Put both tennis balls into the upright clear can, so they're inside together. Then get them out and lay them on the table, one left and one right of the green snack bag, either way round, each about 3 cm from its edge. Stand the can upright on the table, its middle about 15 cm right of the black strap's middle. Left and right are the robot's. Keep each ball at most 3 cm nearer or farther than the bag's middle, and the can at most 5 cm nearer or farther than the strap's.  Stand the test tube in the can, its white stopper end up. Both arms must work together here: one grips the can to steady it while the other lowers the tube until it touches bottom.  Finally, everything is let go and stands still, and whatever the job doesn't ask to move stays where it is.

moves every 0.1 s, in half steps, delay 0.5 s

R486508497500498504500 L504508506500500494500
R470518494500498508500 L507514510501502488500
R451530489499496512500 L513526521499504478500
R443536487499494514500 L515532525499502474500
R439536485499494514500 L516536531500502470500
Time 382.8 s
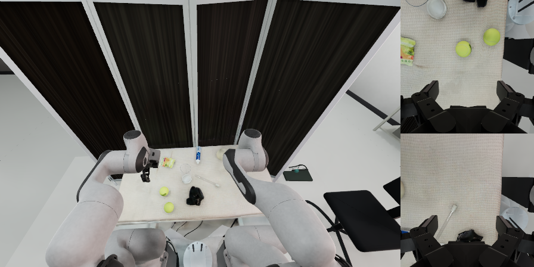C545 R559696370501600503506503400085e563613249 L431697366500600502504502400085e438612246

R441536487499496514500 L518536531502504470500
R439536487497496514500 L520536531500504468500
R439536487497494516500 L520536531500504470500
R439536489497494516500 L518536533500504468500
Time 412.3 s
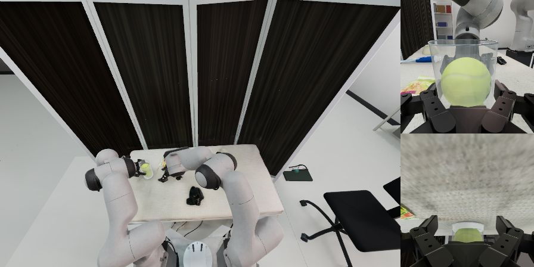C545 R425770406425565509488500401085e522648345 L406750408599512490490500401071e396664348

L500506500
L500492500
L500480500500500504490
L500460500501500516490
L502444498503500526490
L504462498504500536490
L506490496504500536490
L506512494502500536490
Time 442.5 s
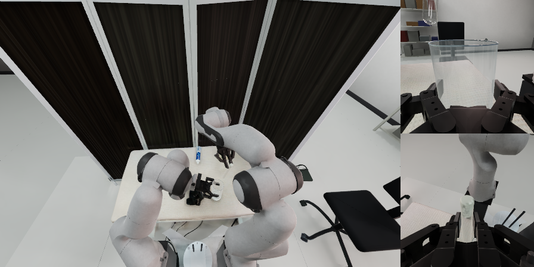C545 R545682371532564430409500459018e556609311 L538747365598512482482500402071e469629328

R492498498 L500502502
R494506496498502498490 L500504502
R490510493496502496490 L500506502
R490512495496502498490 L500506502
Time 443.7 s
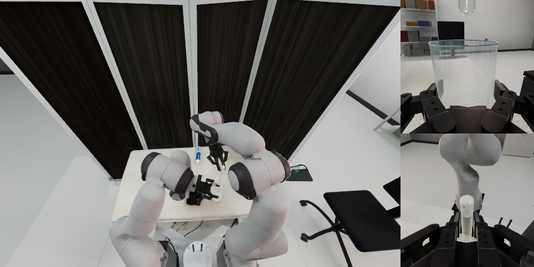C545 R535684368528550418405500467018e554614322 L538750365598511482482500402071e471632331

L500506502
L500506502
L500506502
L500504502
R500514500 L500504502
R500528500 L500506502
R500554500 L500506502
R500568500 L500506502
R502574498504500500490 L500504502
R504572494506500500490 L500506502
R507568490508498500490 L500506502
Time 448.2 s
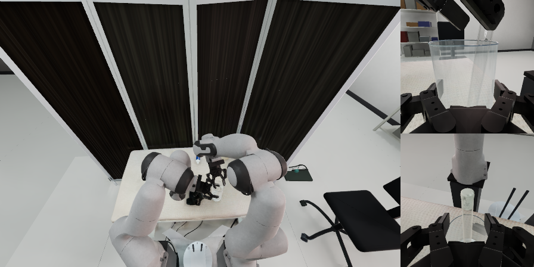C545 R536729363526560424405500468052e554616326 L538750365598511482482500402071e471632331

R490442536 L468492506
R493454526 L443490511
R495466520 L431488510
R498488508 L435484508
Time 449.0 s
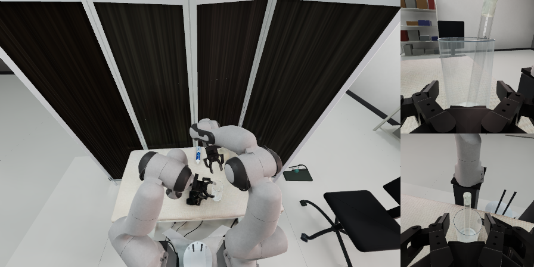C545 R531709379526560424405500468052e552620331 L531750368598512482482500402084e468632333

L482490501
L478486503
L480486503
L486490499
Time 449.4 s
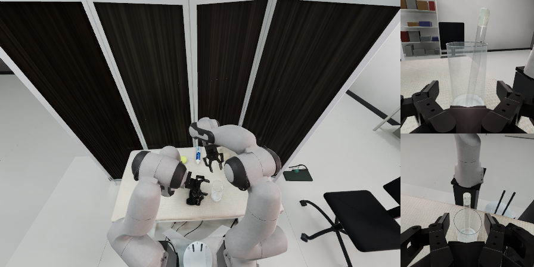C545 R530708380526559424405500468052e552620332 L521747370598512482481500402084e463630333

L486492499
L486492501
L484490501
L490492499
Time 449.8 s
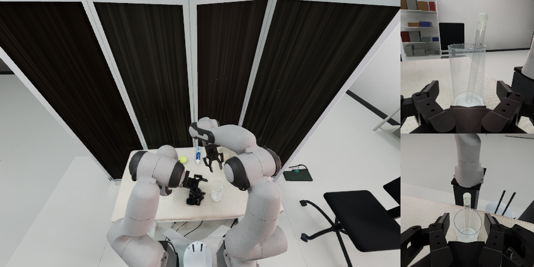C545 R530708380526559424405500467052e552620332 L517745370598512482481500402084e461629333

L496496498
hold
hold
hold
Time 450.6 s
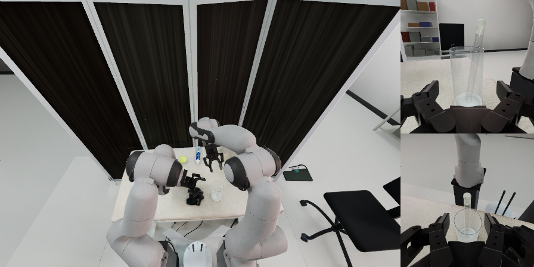C545 R530708380526559424405500467052e552620332 L514744371598512481481500402084e459627333

hold
hold
hold
hold
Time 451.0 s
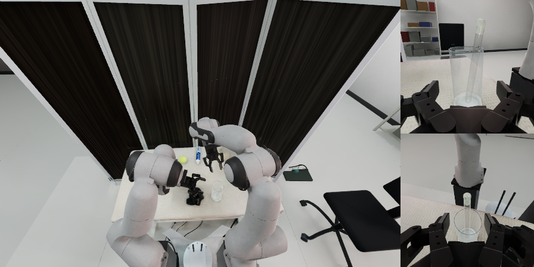C545 R530708380526559424405500467052e552620332 L514744371597512481481500402084e459627333

hold
hold
hold
hold
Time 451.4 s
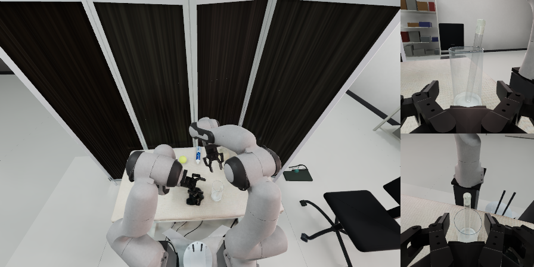C545 R530708380526559424405500467052e552620332 L514744370597512481481500402084e459627333

done
